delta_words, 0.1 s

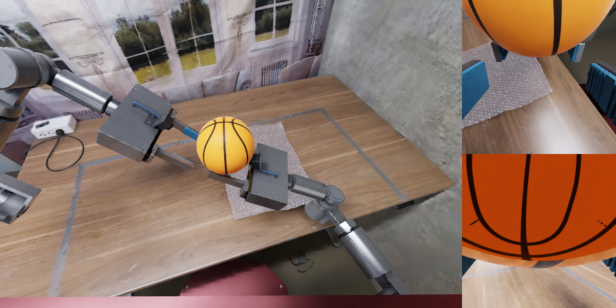R -34 373 277, -95 -28 16, 17 1 99, 74. L -92 346 287, 81 57 -14, -16 0 -99, 74. Base. Head 0 52. Camera 620, -1 78 62, 100 1 0

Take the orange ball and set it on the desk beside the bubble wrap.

R away 1 tipaway 0 L left 16 away 3 tipaway 0 B500500500
